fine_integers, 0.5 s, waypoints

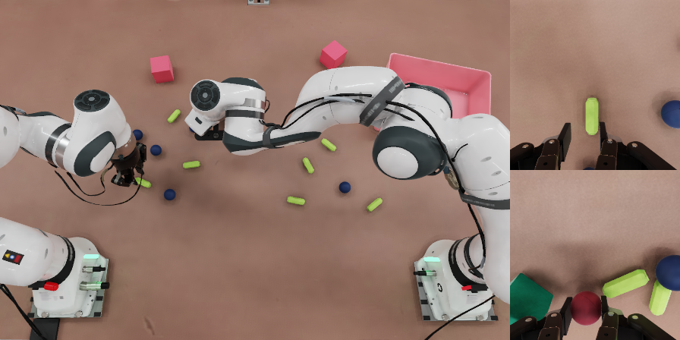R 473 125 30, 39 0 -92, -3 100 -1, 35. L 245 362 63, -11 5 -99, 92 -38 -12, 35. Camera -107 9 1032, 36 1 -93, 1 -100 0
47319,12529,2989,-431,27414,-31,3510,24455,36236,6261,-25326,-16832,1016,3486

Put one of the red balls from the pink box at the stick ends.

47624,12747,2786,-531,27456,33,5,24454,36229,6261,-25324,-16836,1015,3461
